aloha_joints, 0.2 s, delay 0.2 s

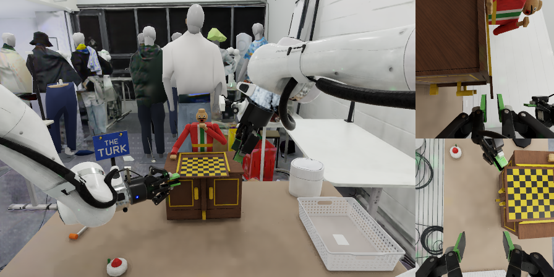R joints 10 -22 16 -123 28 115 -75, 418 -104 322, 9 41 -91, 99 2 10, 66. L joints -58 -10 38 -151 -135 122 71, 488 90 202, 54 -84 0, 0 0 100, 18. Camera -309 -22 623, 94 0 -33, 0 -100 -1
[-1.010, -0.175, 0.671, -2.633, -2.355, 2.128, 1.247, 0.22, 0.171, -0.387, 0.273, -2.143, 0.490, 2.002, -1.304, 0.79]

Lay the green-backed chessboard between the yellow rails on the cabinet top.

[-0.997, -0.216, 0.674, -2.668, -2.337, 2.135, 1.262, 0.21, 0.171, -0.387, 0.273, -2.143, 0.490, 2.002, -1.304, 0.79]
